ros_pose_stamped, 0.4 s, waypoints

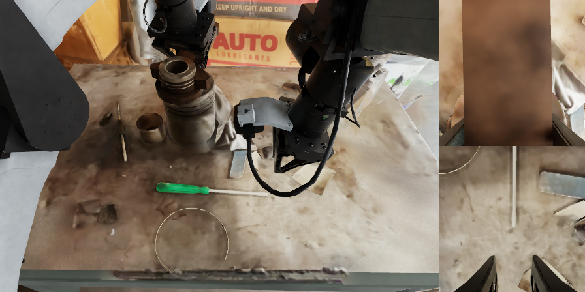R 252 -151 121, -1 22 -98, 100 -7 -2, 28. L 462 1 179, 29 -11 -95, -35 -94 0, 53. Camera 1 -37 463, 64 -3 -77, -3 -100 1
right_pose: {position: {x: 0.2522, y: -0.1506, z: 0.1207}, orientation: {x: -0.729, y: -0.675, z: -0.073, w: 0.083}}
right_gripper: {position: 0.0277}
left_pose: {position: {x: 0.4624, y: 0.0008, z: 0.1785}, orientation: {x: 0.972, y: -0.176, z: 0.156, w: 0.029}}
left_gripper: {position: 0.0526}

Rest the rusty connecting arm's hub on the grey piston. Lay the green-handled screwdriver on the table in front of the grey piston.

right_pose: {position: {x: 0.2514, y: -0.1515, z: 0.1280}, orientation: {x: -0.731, y: -0.674, z: -0.078, w: 0.078}}
right_gripper: {position: 0.0278}
left_pose: {position: {x: 0.4603, y: 0.0041, z: 0.1876}, orientation: {x: 0.971, y: -0.174, z: 0.162, w: 0.029}}
left_gripper: {position: 0.0117}
